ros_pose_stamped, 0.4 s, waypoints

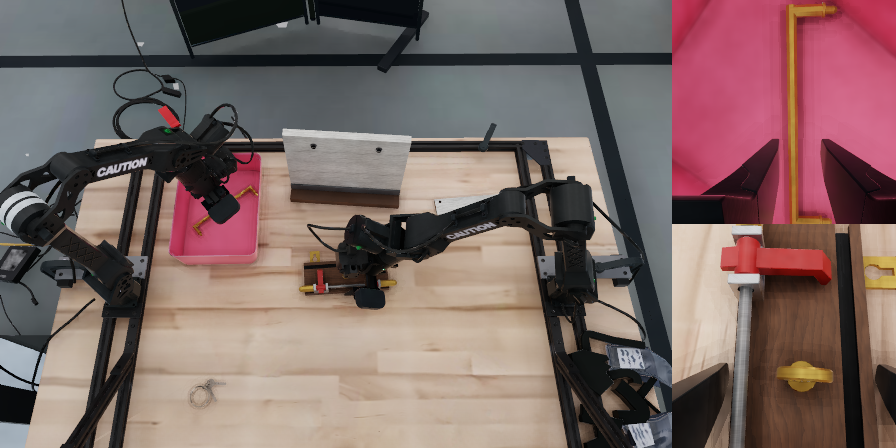R 43 -11 15, -4 53 -85, 100 7 0, 79. L 207 278 58, 10 -14 -99, -77 -63 1, 21. Camera -305 10 1041, 41 0 -91, 0 -100 -1
right_pose: {position: {x: 0.0429, y: -0.0109, z: 0.0149}, orientation: {x: -0.656, y: -0.703, z: -0.188, w: 0.202}}
right_gripper: {position: 0.0789}
left_pose: {position: {x: 0.2070, y: 0.2784, z: 0.0583}, orientation: {x: 0.901, y: -0.426, z: 0.076, w: 0.041}}
left_gripper: {position: 0.0210}

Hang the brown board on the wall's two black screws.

right_pose: {position: {x: 0.0429, y: -0.0102, z: 0.0139}, orientation: {x: -0.656, y: -0.703, z: -0.188, w: 0.202}}
right_gripper: {position: 0.0753}
left_pose: {position: {x: 0.2072, y: 0.2785, z: 0.0584}, orientation: {x: 0.901, y: -0.426, z: 0.077, w: 0.041}}
left_gripper: {position: 0.0198}
